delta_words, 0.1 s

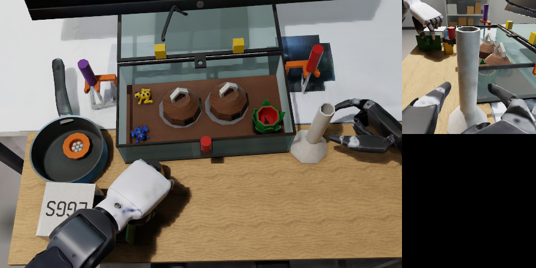R 224 762 353, -98 19 5, 5 0 100, 46, tips 17 87 173, 17 147 187, 0 93 117, -19 97 120, -36 103 117. L -106 810 220, 17 98 9, 58 -17 80, 32, tips -3 93 164, -3 143 176, 10 97 112, 24 100 112, 41 104 109. Camera 874, -3 91 40, 100 4 0

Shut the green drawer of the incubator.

R left 2 down 10 tipleft 1 open 7t500500500i500499500m500500500 L down 9 near 1 tipaway 0 open 7t500501500i500499500
